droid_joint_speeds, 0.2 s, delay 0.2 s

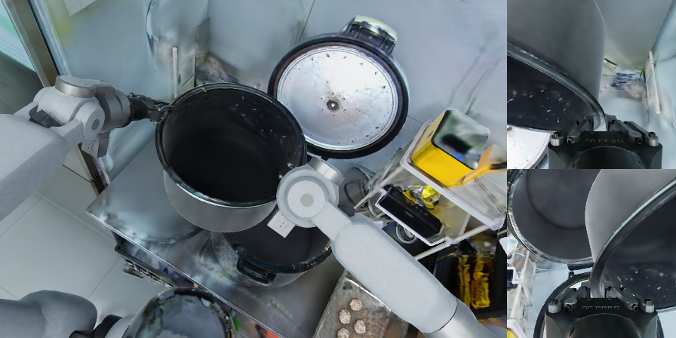R joints -87 -52 95 112 18 6 -81, 437 -146 526, 62 -7 -78, 30 94 15, 18. L joints 59 72 -27 -114 19 -25 -11, 518 197 532, 72 -31 -62, 29 95 -14, 18. Camera -1 -4 1196, 53 -5 -85, 22 -96 19

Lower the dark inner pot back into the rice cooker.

[0.21, 0.93, -0.24, 0.20, -0.22, 0.48, -0.25, 1.00, 0.14, 0.47, -0.59, 0.05, -0.61, 0.06, 0.33, 1.00]
